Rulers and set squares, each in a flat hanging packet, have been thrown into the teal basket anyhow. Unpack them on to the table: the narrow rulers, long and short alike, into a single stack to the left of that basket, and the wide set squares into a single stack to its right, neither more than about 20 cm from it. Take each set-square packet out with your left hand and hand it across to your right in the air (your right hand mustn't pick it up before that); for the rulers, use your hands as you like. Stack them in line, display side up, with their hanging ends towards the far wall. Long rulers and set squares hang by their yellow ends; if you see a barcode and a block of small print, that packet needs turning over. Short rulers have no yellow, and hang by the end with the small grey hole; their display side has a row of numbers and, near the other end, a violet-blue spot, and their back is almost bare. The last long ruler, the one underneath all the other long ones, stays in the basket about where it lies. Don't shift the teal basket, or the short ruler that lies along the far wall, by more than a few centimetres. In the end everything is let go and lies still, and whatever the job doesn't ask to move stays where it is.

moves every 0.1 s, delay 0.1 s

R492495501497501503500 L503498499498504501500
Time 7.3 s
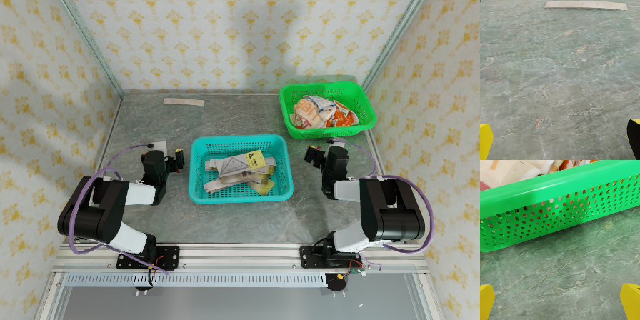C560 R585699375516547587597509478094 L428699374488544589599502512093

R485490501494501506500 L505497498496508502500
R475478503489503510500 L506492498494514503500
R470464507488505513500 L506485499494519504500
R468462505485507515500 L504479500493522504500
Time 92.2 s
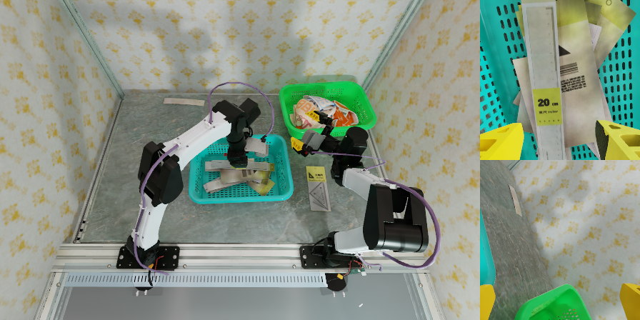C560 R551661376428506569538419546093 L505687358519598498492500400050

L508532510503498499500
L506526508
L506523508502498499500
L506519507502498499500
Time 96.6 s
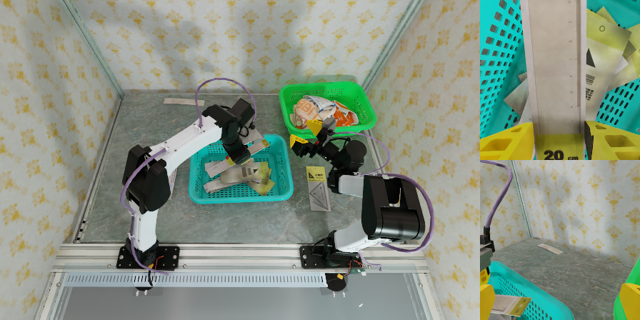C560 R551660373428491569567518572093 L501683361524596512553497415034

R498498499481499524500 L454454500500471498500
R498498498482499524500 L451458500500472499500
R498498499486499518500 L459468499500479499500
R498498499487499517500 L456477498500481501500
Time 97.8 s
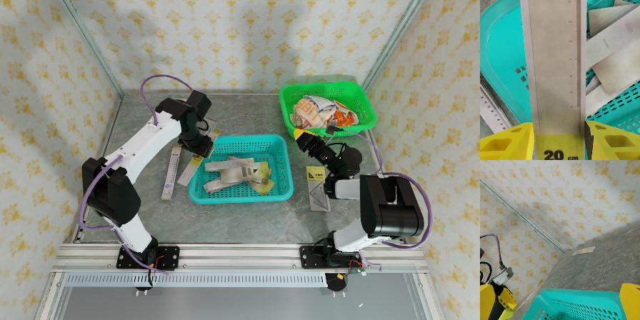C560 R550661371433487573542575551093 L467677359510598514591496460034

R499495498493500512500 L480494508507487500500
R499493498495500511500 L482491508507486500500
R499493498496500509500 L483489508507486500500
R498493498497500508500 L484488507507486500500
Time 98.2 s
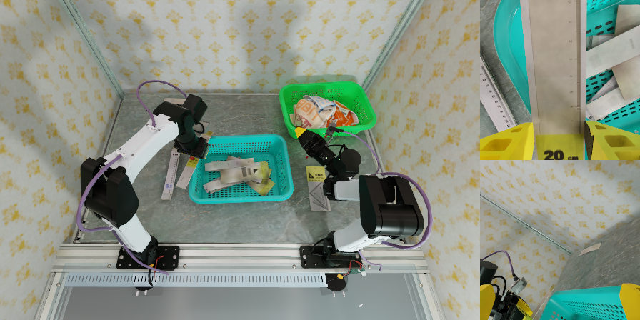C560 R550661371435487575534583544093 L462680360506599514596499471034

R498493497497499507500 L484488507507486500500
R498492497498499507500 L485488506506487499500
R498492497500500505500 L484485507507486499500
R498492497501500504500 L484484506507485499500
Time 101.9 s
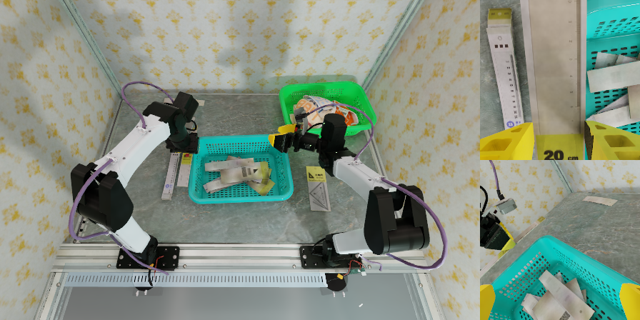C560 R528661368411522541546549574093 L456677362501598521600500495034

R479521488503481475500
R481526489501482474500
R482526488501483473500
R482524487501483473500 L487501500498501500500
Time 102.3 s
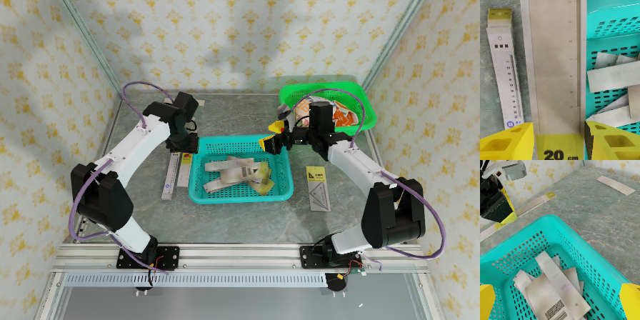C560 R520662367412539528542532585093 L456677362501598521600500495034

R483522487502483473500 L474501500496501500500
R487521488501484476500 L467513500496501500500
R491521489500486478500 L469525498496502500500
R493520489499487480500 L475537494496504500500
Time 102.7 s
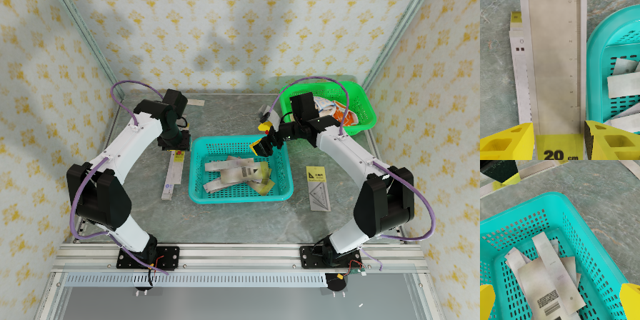C560 R513664365420557519534517593093 L447678364499598520600501498034

R497517491497491485500 L486529493497505499500
R496515491498490485500 L488528496500504498500
R495514491498490484500 L488530499502504498500
R491513491499488484500 L484537497502503498500
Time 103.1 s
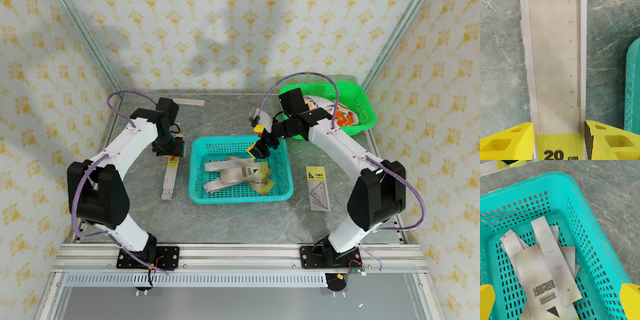C560 R510666364428567515528509596093 L440688363499599517600502497034

R488514490500486481500 L484536498503503498500
R489516489499486479500 L488532501504503498500
R494515490498489482500 L494523502504503498500
R495516489498488480500 L498520502504503498500
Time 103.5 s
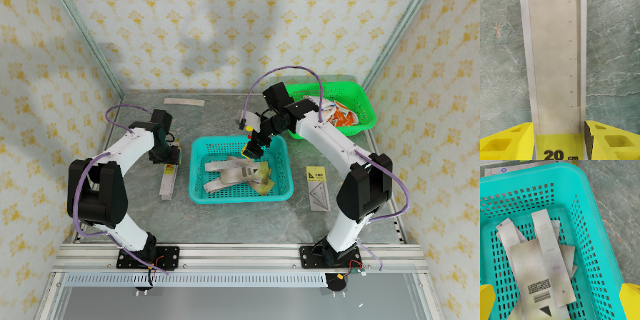C560 R504667364437577511517500599093 L434699362498598517600502497034

R495517488499487478500 L500521500502503498500
R496515490498489481500 L500519496501502498500
R497517488497489482500 L500517495
R501517488496491482500 L501516494
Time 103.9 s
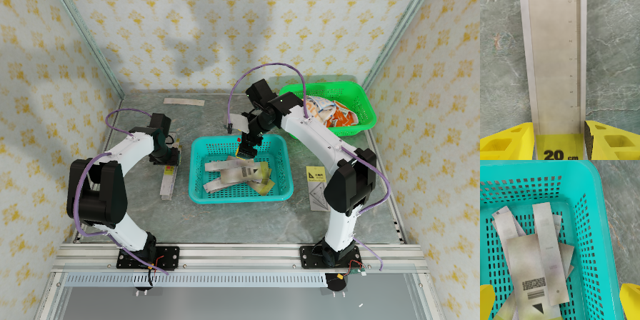C560 R499667363448585509506493600093 L433703364499598522600502496034

R500515491497491483500 L502516493498502498500
R499515489497491484500 L502517492497502498500
R503515489495493487500 L501515491496502499500
R504515490495494488500 L501516490496502499500
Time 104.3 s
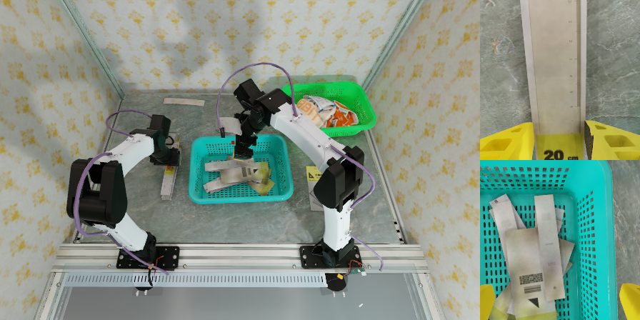C560 R497668363457590509498489599093 L433704365499597524600502496034

R503515490495494488500 L501516490496502499500
R500514490496493487500 L501517490496501499500
R500514490495493488500 L501516489496501499500
R504514490494495490500 L501514489496501499500
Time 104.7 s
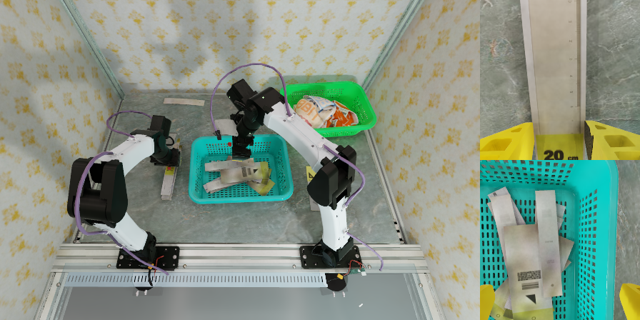C560 R495669362463593510494487599093 L433705365499597524600502496034

R508514491493496492500 L501513489496501499500
R509513491493497493500 L501512490496501499500
R508512492494498494500 L501512489496501499500
R507512493494498495500 L501511491496501499500
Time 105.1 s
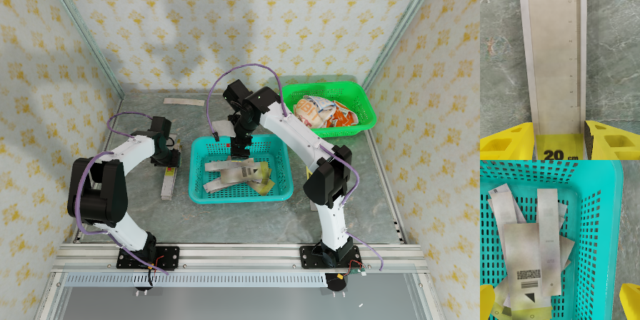C560 R494669362466594509491487599093 L433706364499597524600502496034

R506511493494498495500 L501507494497501499500
R505507494495499496500 L501503498
R504503496497499498500
R503500497
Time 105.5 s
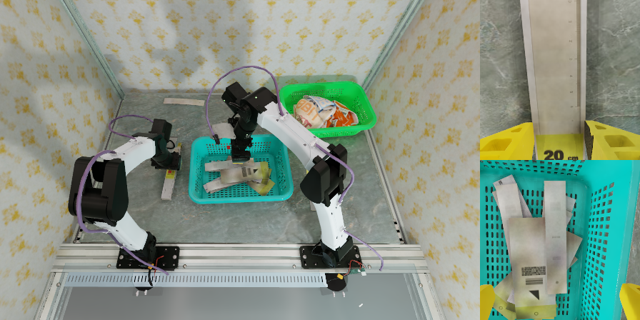C560 R496672361470595505489492599093 L434708363500598521600501495034

R501498498
R500498499
hold
hold
hold
R500498499
R499498499
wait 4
L500500500500500500519
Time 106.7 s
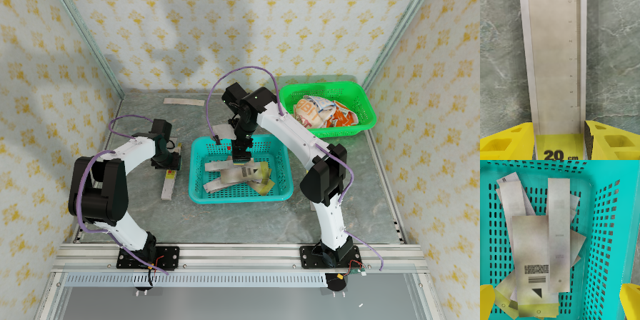C560 R496672360471596504488493599093 L434708363501598521600501495034

L500500500500500500519
L500500499500500500513
hold
R501498500
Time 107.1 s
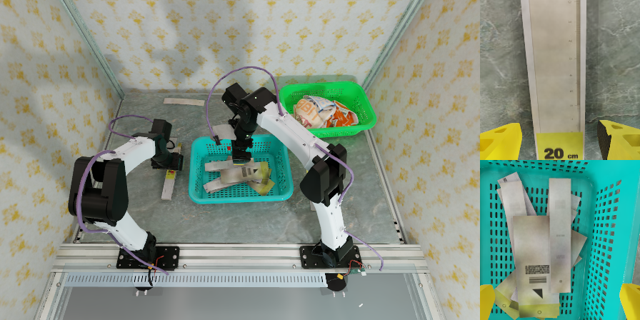C560 R496673360471596503488493599093 L434708363501598521600501495053

R501498500
R500498500
R500497500
R495511501500501499460 L500496501500500498500
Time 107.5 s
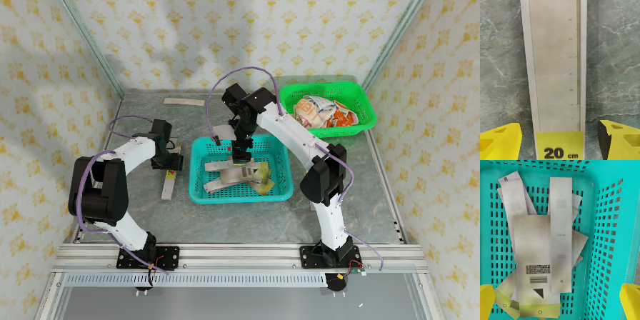C560 R496673360471596503488494599093 L434709362501598521600501495053

R490525502499501497460 L500493501501499497500
R488532503499501495475 L500491501501499497500
R481540505499501494500 L502487501501498493540
R476550508498501491500 L503482501502497489540
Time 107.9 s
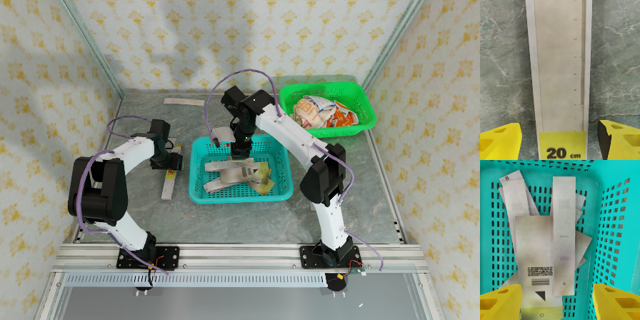C560 R495675359472596502487494599052 L433709362502598520600498496062

R474561510497502489500 L504477502502497486521
R480551511498503491500 L505477502503498488500
R485546510499503491500 L507474503503497485500
R487539511501503492500 L508473504503497482500
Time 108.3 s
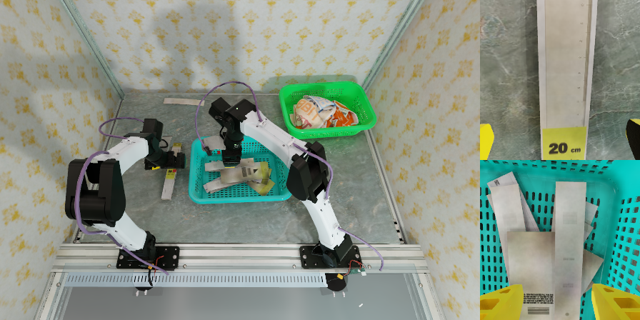C560 R489688359479598497486500599051 L433707363512597521599488500092

R487537511501503493500 L507473505503497482500
R491542507500502492500 L509470507504496480500
R494541505500502493500 L512469508505496479500
R496535506501502494500 L511470507505496481500
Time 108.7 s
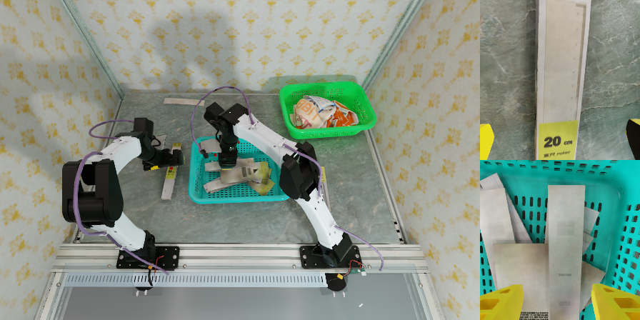C560 R486694360482598497487501599051 L433705363526594522596472504092

R497533506501502495500 L512469508505495480500
R499535504500502495500 L512469509505495479500
R500535503499501494500 L511470510505495480500
R500533502499501494500 L511471510505495481500
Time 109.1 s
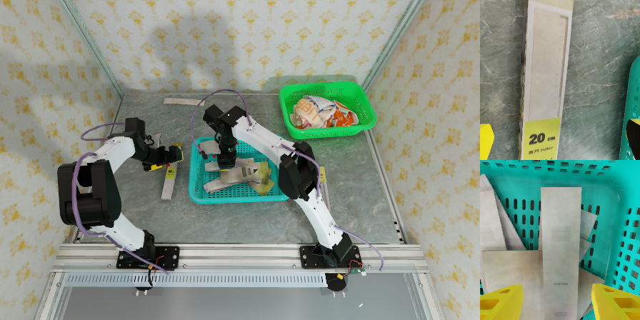C560 R486697361482598498487500599051 L434701364541588525589456509092

R499530503500501495500 L511471510505495482500
R499530503500501495500 L511472511505495482500
R500530502499501494500 L509473512505495483500
R500528502499501495500 L508476511506497488500
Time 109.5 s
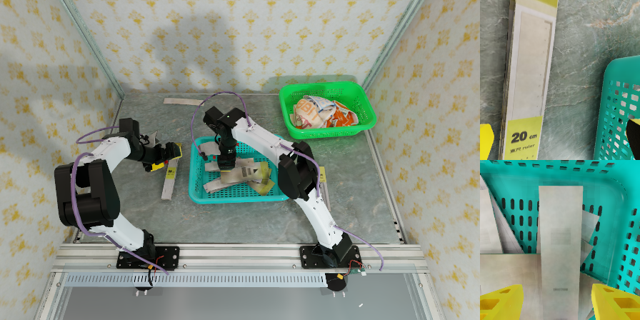C560 R485699361482598498487500599051 L436698364552581528581443514092

R500527502499501495500 L506479510505498492500
R500527502499501495500 L505482509505499495500
R501527501499501494500 L504483508505500496500
R501527501499501494500 L503484508505500497500
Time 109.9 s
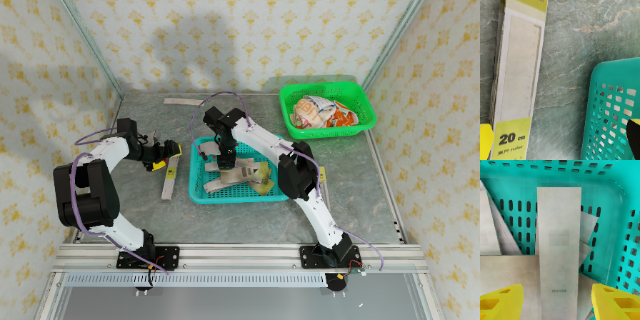C560 R485699361482598499487499599051 L437697365556577529577438515092

R501524500499501495500 L503484508505500497500
R501516500500501496500 L502485508505500498500
R501505500 L501486508505500499500
L500490506504500499500
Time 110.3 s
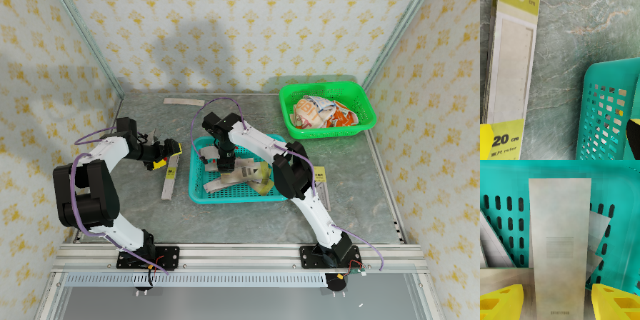C560 R485706361487599497488501599051 L438694366558575530575436514092

L500495503
hold
hold
hold
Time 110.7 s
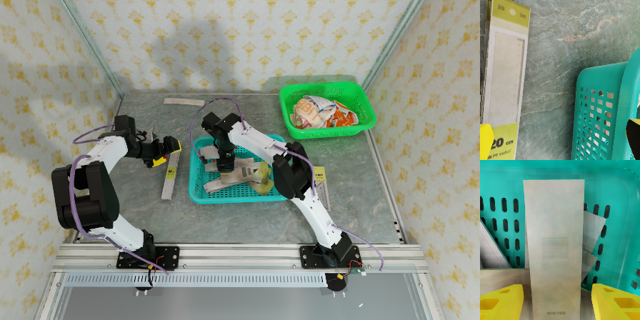C560 R485706362487599499489500599051 L438692367559574533575435512092

R500499499499500500479
R500498500499500501479
R500498500499500501489
R500498500500500501495
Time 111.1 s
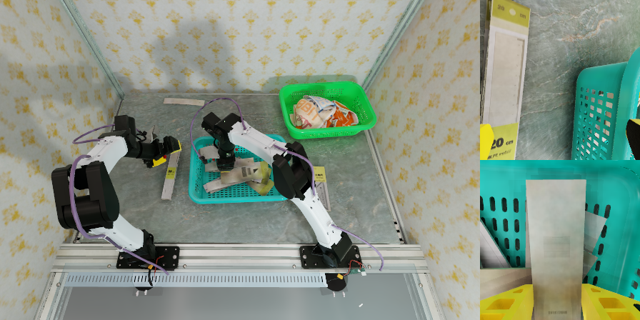C560 R485706362487599499489500599034 L438692367559574533575435512092

R500498500500500501495
R500499500499500501495
R500498500500500501505 L508494500500499496473
L517487500500499492473
L525475499501500487485
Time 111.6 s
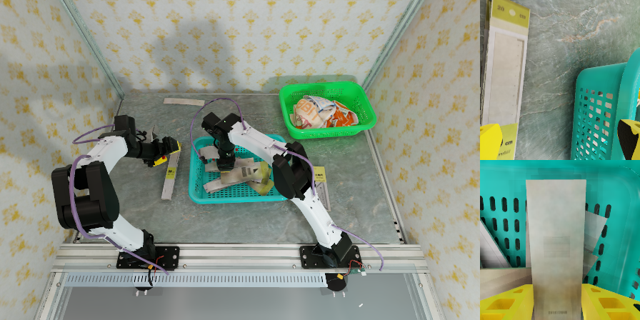C560 R485706362487599499489500599034 L438692367560573533574434513073

L530466497502501483500
L530468496502502484500
R500494499 L531465496502502482500
R501490498501499502500 L532463497502502481500
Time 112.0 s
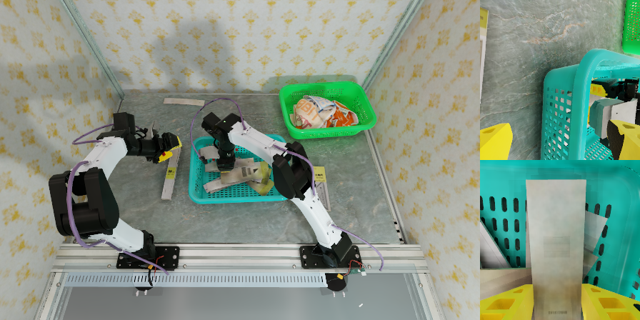C560 R485706362487599499489500599034 L444683368568564536564424512066

R501489498 L528469497501502483500
R503475496503496508500 L532467496501503481500
R504462495506493515500 L536466496500503478500
R503454494508490521500 L543467496498505475500
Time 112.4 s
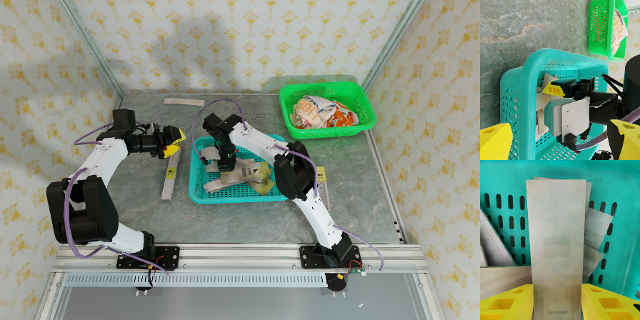C560 R487706360486599498488501599034 L451672368578550538551414510066

R499448501512489527500 L546469495496507474500
R494451507515489530500 L547477497492510475500
R492458507515488531500 L547483498490512477500
R491463506515487530500 L546491499488515479500
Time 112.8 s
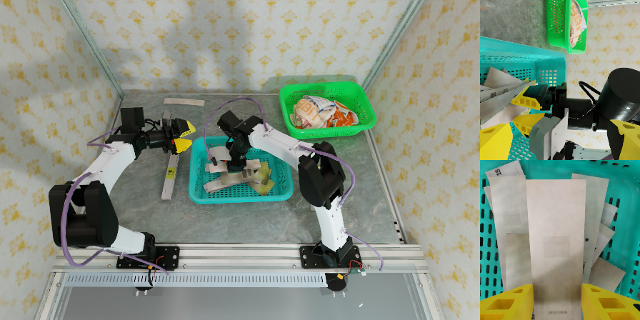C560 R491696355467594500482493598034 L464662368589531532530405509066

R491464505515486531500 L545502500485517481500
R492461504516486531500 L542509500483518483500
R494458503518486532500 L541507500484519485500
R494456502519486532500 L538504499485519486500
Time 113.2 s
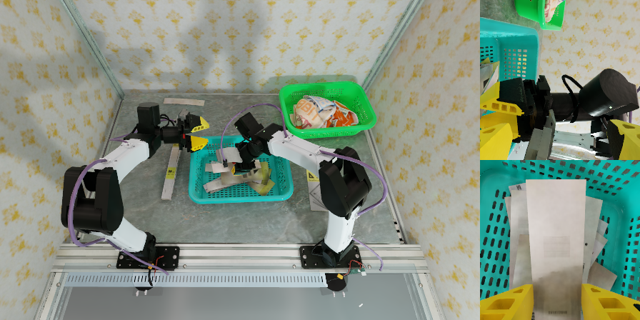C560 R494691353445584503476482595034 L477661368598516515513403520066

R496456501520486532500 L536501500485519487500
R497456500520487531500 L532498499488517489500
R499456499521487531500 L529496499489515491500
R500455499522487531500 L520495498494510495500
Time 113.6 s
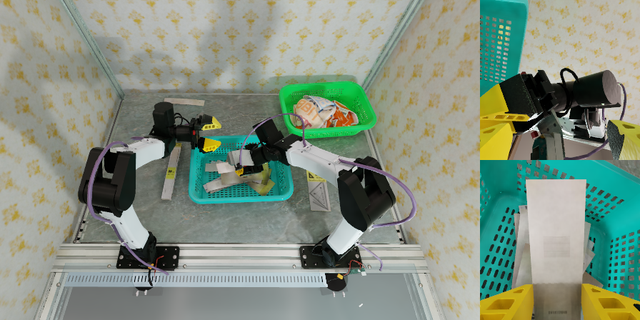C560 R497686350426567505475466591034 L486663368600505497505406535066

R501454499523487531500 L513495498498506497500
R502453501525488530500 L507496499500503498500
R503453501526489529500 L506501500
R503452505529490528500 L506505501
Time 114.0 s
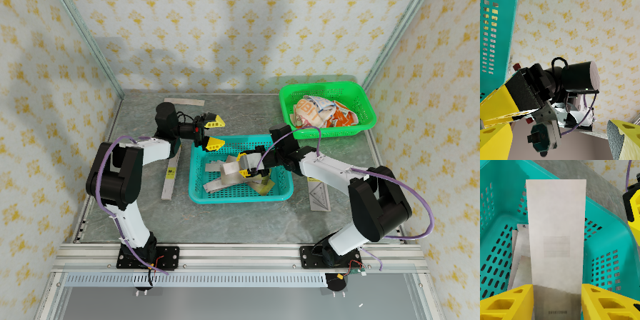C560 R500680347412547506479449584034 L489660368599500490504407537066

R503451507531491527500 L507508502
R501451514533495524500 L506509502
R500452518534498520500 L505505501
R499458516528499515500 L502501502
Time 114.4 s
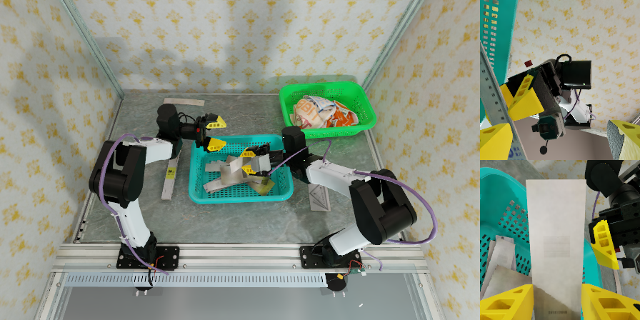C560 R502674349404526508487429570034 L490662367599500488504408538066

R498465518524502511500 L501500502
R498474518520503507500 L500500502
R498479518517505505500 L500500502
R498484519515506504500
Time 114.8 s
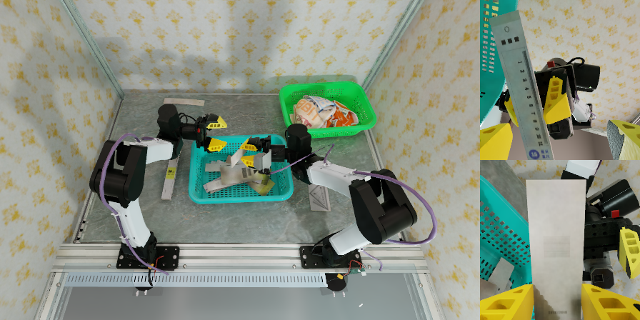C560 R501666352402514512494417555034 L490662367599500488505407538066

R498486521514507503500
R499486520514506504500
R500484518515505505500
R501481517515504507500
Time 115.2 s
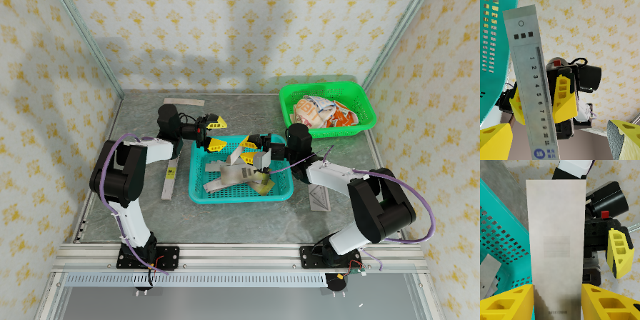C560 R501664354402511515497413549034 L490662367599500488504407538066

R501482516514503506500
R501486514511503505500
R501489511508503503500
R500490509507502503500
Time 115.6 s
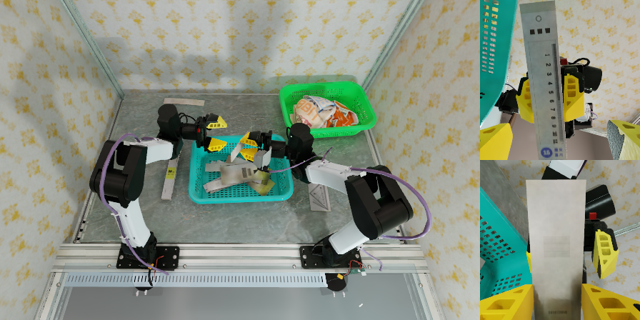C560 R501662356402506516501409542034 L490662368599500489504407538066

R501491509506502502500
R501492509506502502500
R500493508505502502500
R499493506504502501500
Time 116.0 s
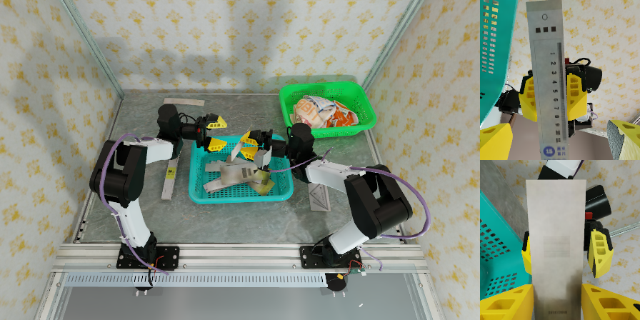C560 R501661357402505517502408540034 L490662368599500489504407538066

R499493505503501501500
R499494504
R500496503
hold
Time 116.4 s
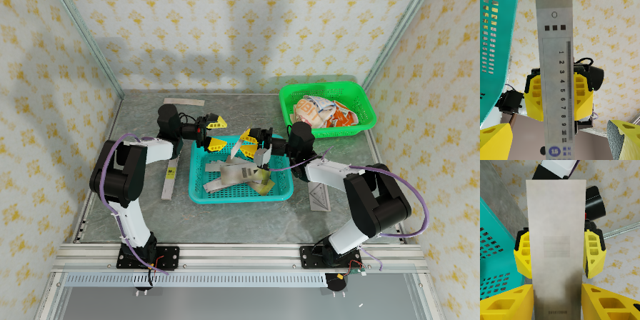C560 R501659358402503517504407537034 L490662368599500489504407537066

hold
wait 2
L512501498500500501493
L522501497500500501493
L528501496
